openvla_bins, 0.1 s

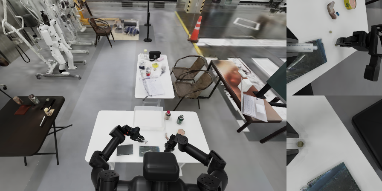R 240 523 1197, -1 68 74, -84 -41 36, 21. L -6 421 1170, 75 60 29, -31 70 -65, 17. Camera 1263, 2 -68 -74

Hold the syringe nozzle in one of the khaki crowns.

128 128 128 128 128 128 52 128 128 128 128 128 128 0
